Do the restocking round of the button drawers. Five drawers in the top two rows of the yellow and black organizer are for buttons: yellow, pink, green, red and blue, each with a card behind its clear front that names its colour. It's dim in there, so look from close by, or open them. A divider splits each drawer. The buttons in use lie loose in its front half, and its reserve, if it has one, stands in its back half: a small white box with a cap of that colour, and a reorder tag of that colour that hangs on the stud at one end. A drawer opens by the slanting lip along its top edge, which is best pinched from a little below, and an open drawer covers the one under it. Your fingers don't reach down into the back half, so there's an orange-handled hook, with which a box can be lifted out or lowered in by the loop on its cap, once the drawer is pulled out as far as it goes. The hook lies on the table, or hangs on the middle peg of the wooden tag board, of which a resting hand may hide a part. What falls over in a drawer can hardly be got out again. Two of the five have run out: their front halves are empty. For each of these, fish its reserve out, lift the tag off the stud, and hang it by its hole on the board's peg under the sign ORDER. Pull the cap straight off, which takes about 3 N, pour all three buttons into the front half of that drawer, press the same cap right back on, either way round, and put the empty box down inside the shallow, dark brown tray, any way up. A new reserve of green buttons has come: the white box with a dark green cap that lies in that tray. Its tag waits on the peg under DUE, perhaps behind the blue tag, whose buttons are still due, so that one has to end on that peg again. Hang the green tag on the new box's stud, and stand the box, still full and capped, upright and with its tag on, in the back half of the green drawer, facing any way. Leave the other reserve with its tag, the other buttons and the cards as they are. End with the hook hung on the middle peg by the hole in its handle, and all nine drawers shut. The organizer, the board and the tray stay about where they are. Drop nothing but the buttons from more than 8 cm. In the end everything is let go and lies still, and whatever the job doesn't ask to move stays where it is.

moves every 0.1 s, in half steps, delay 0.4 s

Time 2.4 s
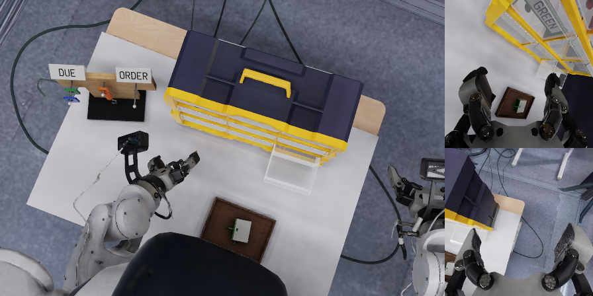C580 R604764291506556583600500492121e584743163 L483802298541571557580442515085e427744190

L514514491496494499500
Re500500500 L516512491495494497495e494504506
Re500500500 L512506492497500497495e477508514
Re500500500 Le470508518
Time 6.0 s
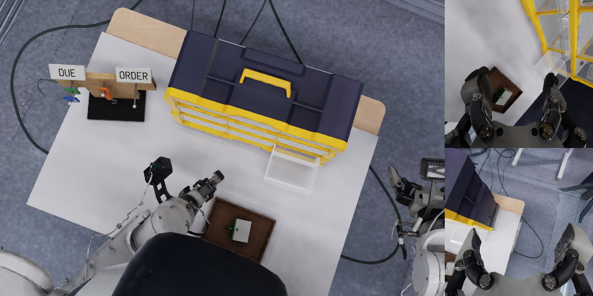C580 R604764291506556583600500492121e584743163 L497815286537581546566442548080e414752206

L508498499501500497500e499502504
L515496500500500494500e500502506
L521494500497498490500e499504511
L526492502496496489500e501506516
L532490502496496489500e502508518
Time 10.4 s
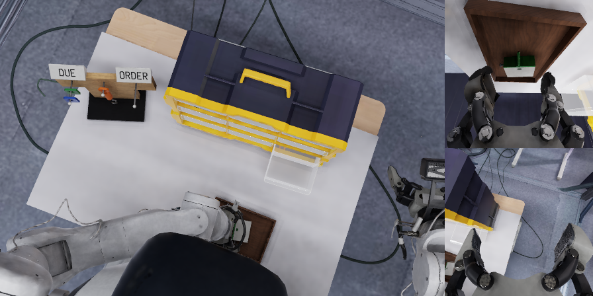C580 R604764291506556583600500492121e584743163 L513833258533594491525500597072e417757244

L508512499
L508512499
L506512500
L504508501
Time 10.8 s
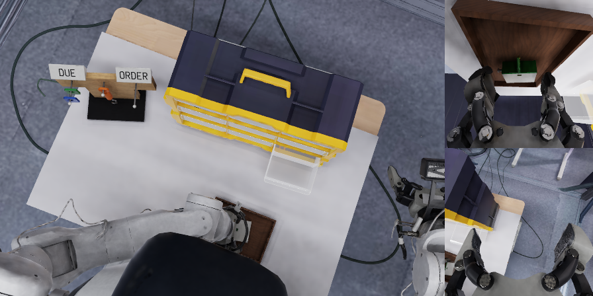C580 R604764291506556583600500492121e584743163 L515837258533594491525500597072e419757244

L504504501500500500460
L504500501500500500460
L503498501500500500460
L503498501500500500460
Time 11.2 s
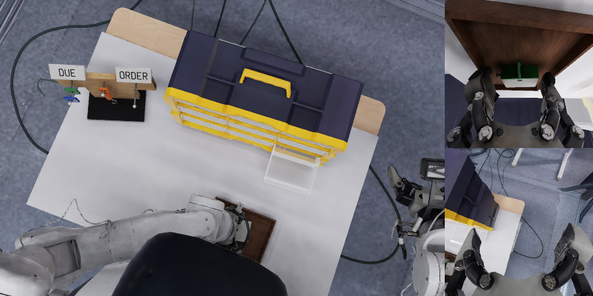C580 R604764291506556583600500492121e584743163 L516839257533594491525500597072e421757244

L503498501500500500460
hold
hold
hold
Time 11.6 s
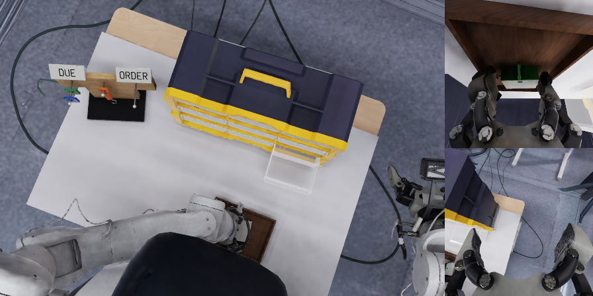C580 R604764291506556583600500492121e584743163 L516840257533594491525500597064e421757244

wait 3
L498470501
L498440501
L487442511508506499490
L470460518515512501490
L449482525521518506490
L442494529526524509490
L438500535528526510490
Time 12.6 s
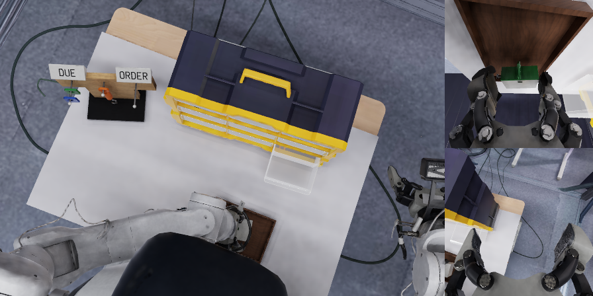C580 R604764291506556583600500492121e584743163 L516832258532594492526499597064e419757244

L440498536528524508490
L445498532528524508490
L448500527528526508490
L453500523526526509490
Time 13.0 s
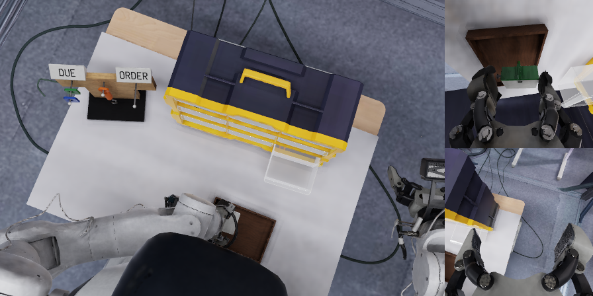C580 R604764291506556583600500492121e584743163 L506828264528596504539485591064e411755247

L453500523526526510490
L459498522528526508490
L462500518528526508490
L464500518526526509490
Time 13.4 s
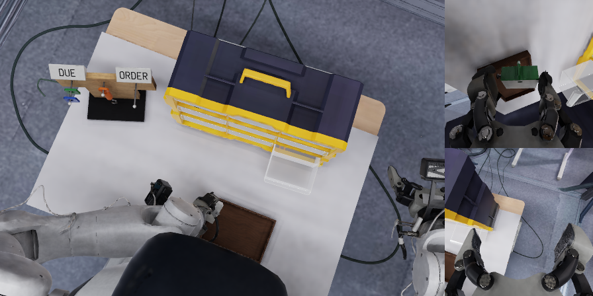C580 R604764291506556583600500492121e584743163 L495828272524595519556471578064e402751252

L468500517526526509490
L468500517528524510490
L468502512526524510490
L470502512526526509490
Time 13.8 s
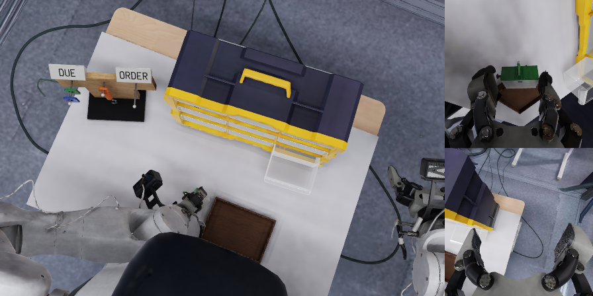C580 R604764291506556583600500492121e584743163 L487827277523591534571460558064e396747256

L471502513526526509490
L470502512526524510490
L474502510528524510490
L474502510528524510490
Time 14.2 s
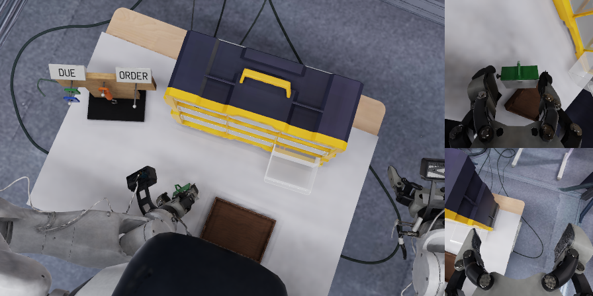C580 R604764291506556583600500492121e584743163 L481827281525584548582455535064e392743259

L474504510526524510490
L476502510526526510490
L478502509526526510490
L478504509526524510490
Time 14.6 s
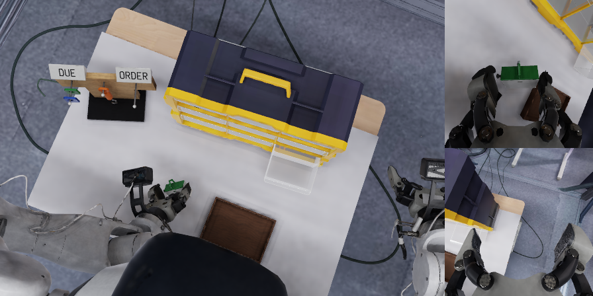C580 R604764291506556583600500492121e584743163 L476826284529574560589456510064e390740262

L480502509528524510490
L483502507528524510490
L485504505526524510490
L487504504526526510490
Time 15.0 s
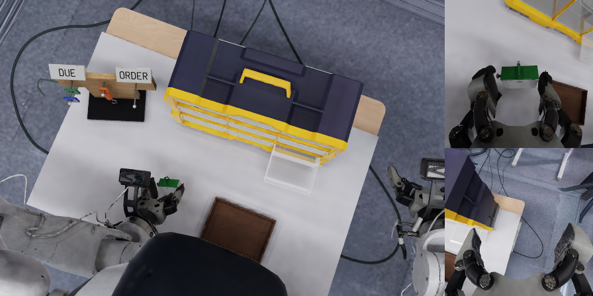C580 R604764291506556583600500492121e584743163 L472826286537564568592463485064e389738264

L489502504528526510490
L487502506528524510490
L489504504526524510490
L489510504526524509490
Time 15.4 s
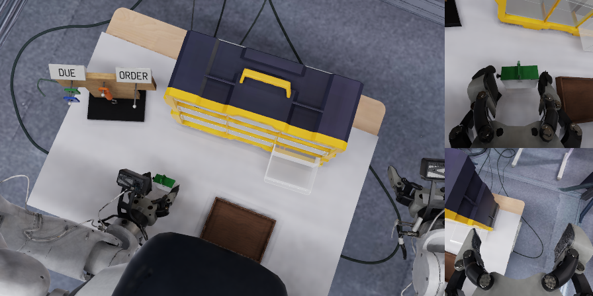C580 R604764291506556583600500492121e584743163 L470826288545552573589474462064e389738266

L490516503524522509490
L492526502514514506490
L496528501507506502490
L499526496
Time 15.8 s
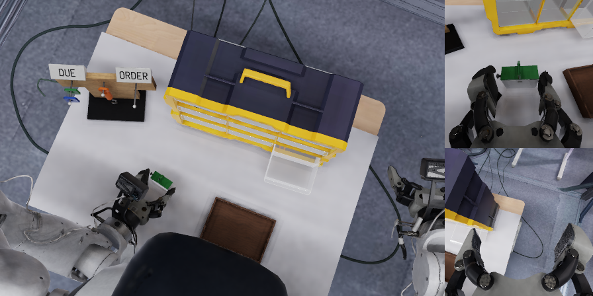C580 R604764291506556583600500492121e584743163 L468826289556540573582490443064e390738267

L498522492501502502490
L499518496
L497518497501502502490
L498516494
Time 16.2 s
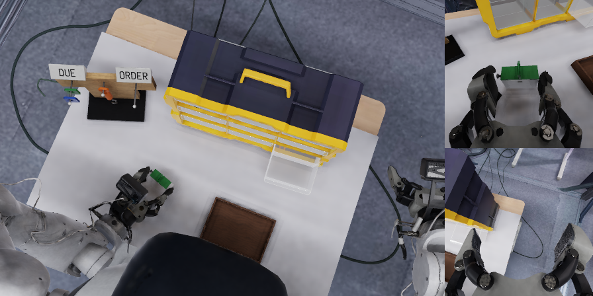C580 R604764291506556583600500492121e584743163 L467830290560534572577498436064e393740267

L496516495502502499490
L498514494
L496510495
L499504496
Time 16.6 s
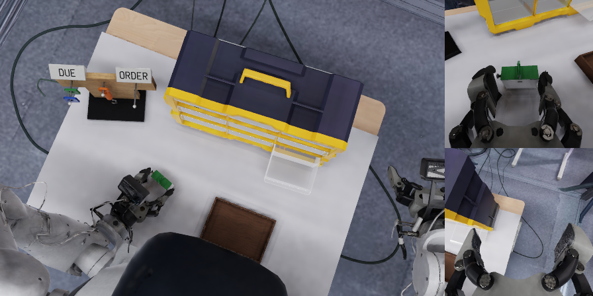C580 R604764291506556583600500492121e584743163 L467834290561534572576500435064e396742265

L499502496
L501502496
L499502496
L499502496
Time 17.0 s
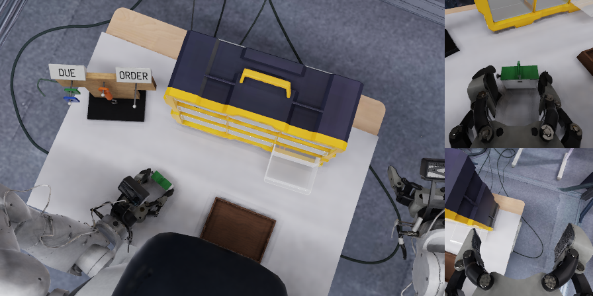C580 R604764291506556583600500492121e584743163 L467836290561533572576500435064e397744264

L499502496
L499502496
L499502496
L499500496
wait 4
L497502499501500502525
L498502501501500502525
L500500500500500500521
L500500500500500500506
hold
hold
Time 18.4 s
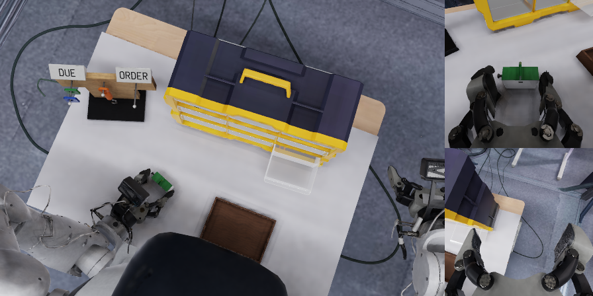C580 R604764291506556583600500492121e584743163 L467836289561534571576500435074e397744264

hold
hold
hold
hold
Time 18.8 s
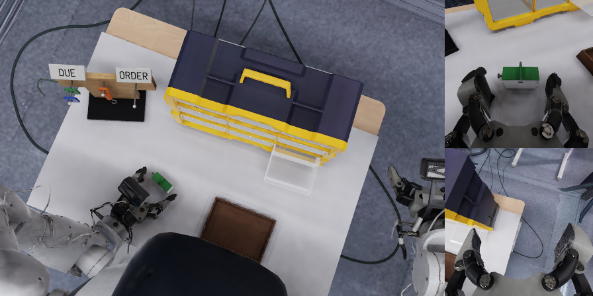C580 R604764291506556583600500492121e584743163 L467836289561534571576500435088e396743264

hold
L487476485
L476452472
L479428473
L488410483
L518410498508500491507
L544420507516500484507
L561440514519500481515
L566458515519500481512
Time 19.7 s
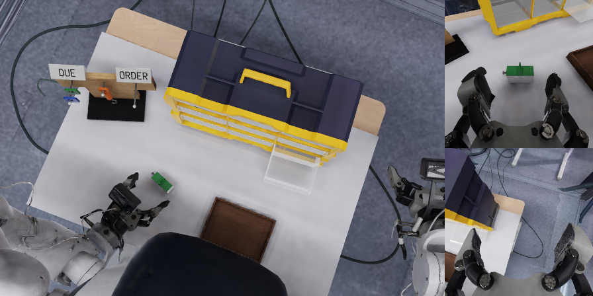C580 R604764291506556583600500492121e584743163 L463827285561534571576501435088e390739265

L559470513518500484507
L558472511520500483512e525534473
L561468512522500483511e527536466
L552474513516498484507
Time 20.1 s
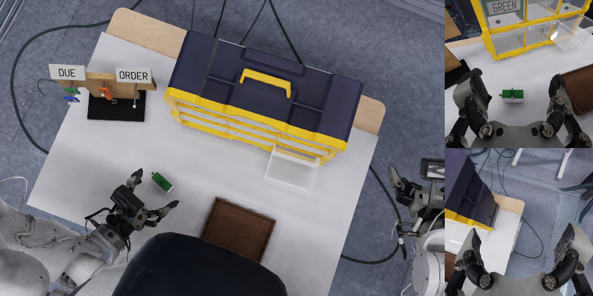C580 R604764291506556583600500492121e584743163 L471810286564519574576500435101e389737267

L555472514518498484506
L559470513520500483505
L554472510518500484500e535528472
L532484509510500491500e516520470
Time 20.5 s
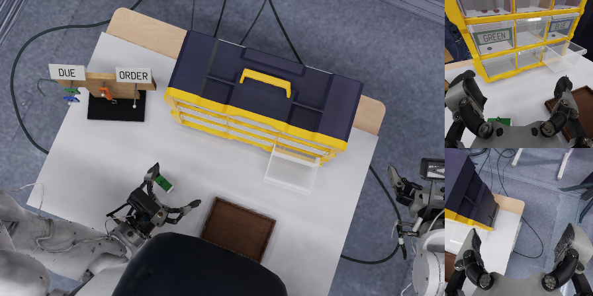C580 R604764291506556583600500492121e584743163 L484803288566500575575500434114e395743262

L522492510506498494500
L525488507508498493500
L527484506508498491500
L523488505508500493500e516512476
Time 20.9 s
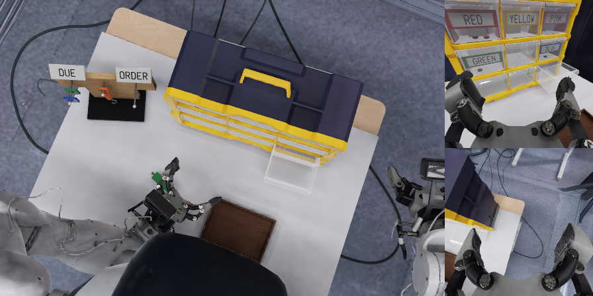C580 R604764291506556583600500492121e584743163 L494797290566483574575500433119e402748260

L518490505507500496500e509512474
L509498508501498497500
L510496505503500495500
L514494504505500494500
